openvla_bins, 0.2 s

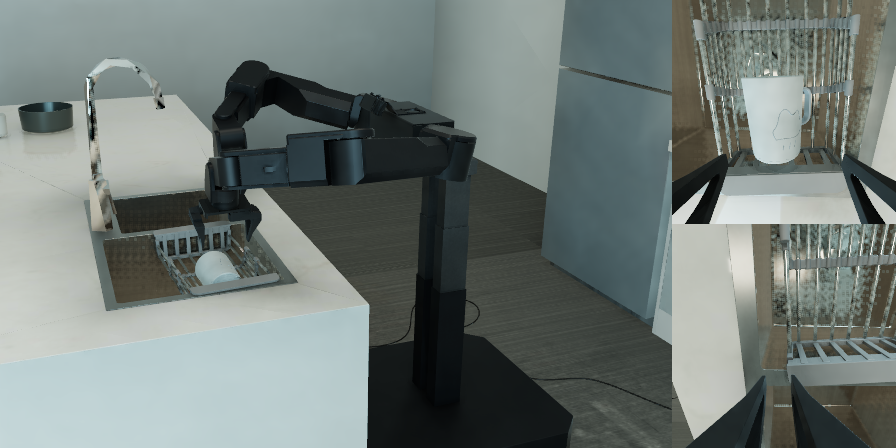R -256 -53 2003, 4 96 29, -93 14 -34, 21. L -243 34 1738, -6 86 50, 93 -13 35, 99. Base. Camera 706, 0 -94 -34

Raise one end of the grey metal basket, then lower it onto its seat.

131 103 129 126 127 131 57 134 109 120 130 127 130 254 128 128 128
